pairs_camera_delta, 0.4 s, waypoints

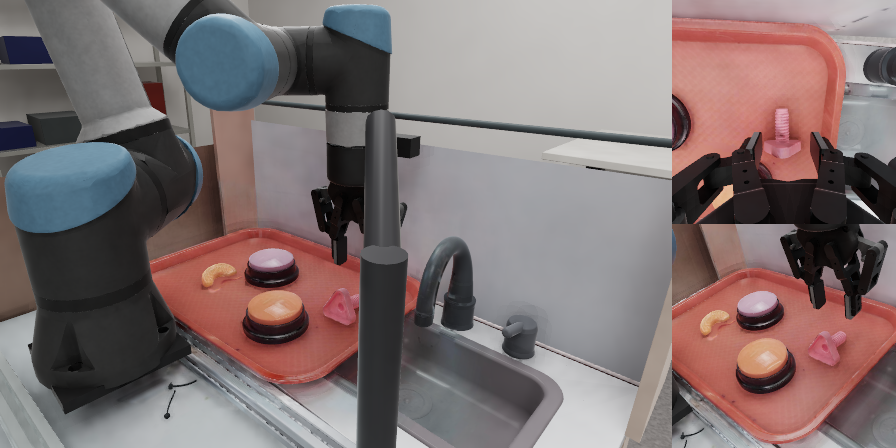R 27 44 599, 1 93 36, 78 21 -58, 44. Camera 404, 0 -93 -36

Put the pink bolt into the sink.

position x=-2 y=+13 z=+4 rotation rx=+0.0 ry=-0.1 rz=+0.0 grip=-1
